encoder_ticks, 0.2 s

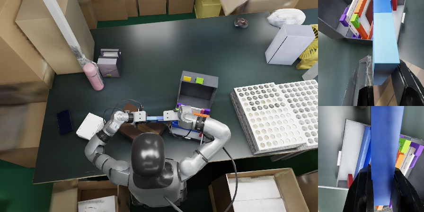R joints -111 -73 82 -30 43 67 49, 285 -135 202, 29 6 -96, 96 -2 29, 17. L joints -58 61 -33 -18 -34 31 -53, 290 22 199, 16 -82 -55, -96 1 -29, 20. Camera -131 -30 1120, 47 0 -88, -5 -100 -2
787,1214,2979,1703,2535,2808,2610,17,1386,2742,1670,1844,1660,2404,1445,20

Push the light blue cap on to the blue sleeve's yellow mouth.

788,1210,2981,1701,2533,2805,2610,0,1384,2741,1667,1846,1661,2401,1441,36
